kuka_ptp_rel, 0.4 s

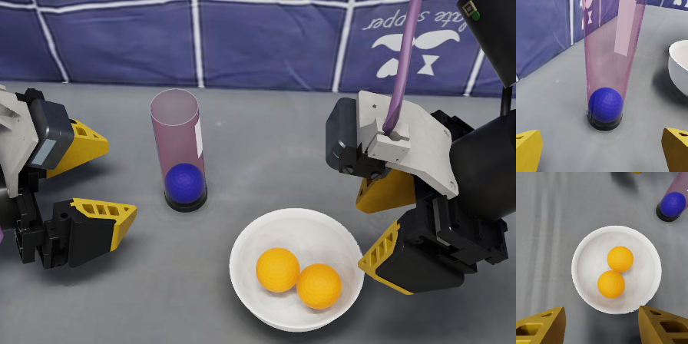R joints 32 94 71 -41 -32 -47, 275 -37 140, 4 64 -76, 100 -6 -1, 44. L joints 2 112 42 32 65 32, 380 178 60, 38 -89 -26, -91 -40 5, 75. Camera 7 49 583, 59 -1 -81, -1 -100 0

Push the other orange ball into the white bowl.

R: GRIP(44.7)
L: PTP_REL {A1 -0.02, A2 -0.03, A3 -0.09, A4 0.48, A5 -0.23, A6 -0.44}
L: GRIP(75.4)
